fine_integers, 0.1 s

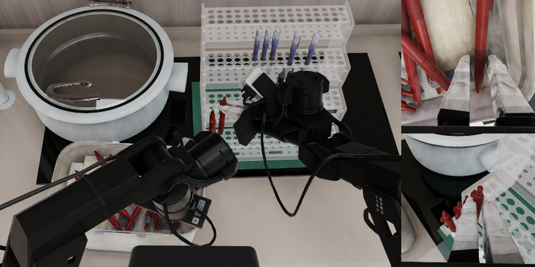R 472 -59 171, 56 74 -38, 80 -60 0, 9. L 270 23 137, 17 -6 -98, -34 -94 0, 20. Camera -1 -4 854, 52 -1 -86, 0 -100 2
47209,-5880,17082,-20310,-10079,-13563,855,27021,2279,13672,30546,-5394,2769,2024

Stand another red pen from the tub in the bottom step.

47424,-5772,16036,-20377,-10051,-13439,0,26860,2266,13613,30525,-5500,2756,0
